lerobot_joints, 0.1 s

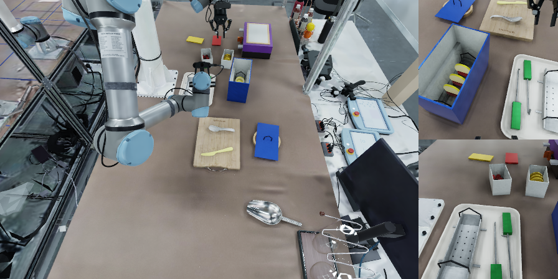R joints 34 -84 104 -20 127 -4, 323 -197 176, -7 70 -71, 100 9 -1, 45. L joints -41 -108 -115 -123 -124 -3, 407 153 265, 9 -54 -84, -97 -22 4, 36. Camera 419 -1121 994, -3 57 -82, 100 7 1
{"right_j1.pos": 34.2, "right_j2.pos": -84.0, "right_j3.pos": 103.7, "right_j4.pos": -19.9, "right_j5.pos": 127.0, "right_j6.pos": -4.1, "right_grip.pos": 52, "left_j1.pos": -40.8, "left_j2.pos": -107.9, "left_j3.pos": -115.3, "left_j4.pos": -123.1, "left_j5.pos": -123.6, "left_j6.pos": -2.7, "left_grip.pos": 42}

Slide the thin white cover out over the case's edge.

{"right_j1.pos": 34.2, "right_j2.pos": -84.0, "right_j3.pos": 103.7, "right_j4.pos": -19.9, "right_j5.pos": 127.0, "right_j6.pos": -4.1, "right_grip.pos": 51, "left_j1.pos": -46.0, "left_j2.pos": -112.3, "left_j3.pos": -103.3, "left_j4.pos": -122.5, "left_j5.pos": -124.0, "left_j6.pos": -9.6, "left_grip.pos": 42}
